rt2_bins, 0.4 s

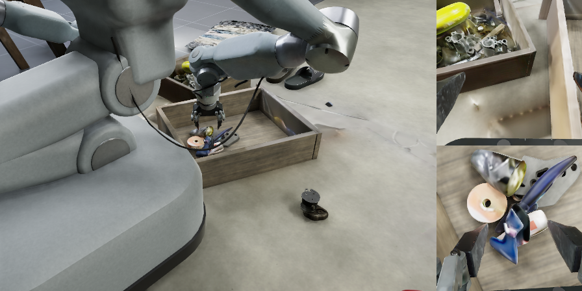R 258 13 117, 24 26 -94, 73 -68 0, 63. L 302 325 224, 79 -22 -57, -26 -97 1, 101. Camera -429 -732 775, 57 58 -59, 71 -70 0

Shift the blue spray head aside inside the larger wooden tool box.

0 126 125 98 127 129 126 121 128 128 128 128 128 128 0
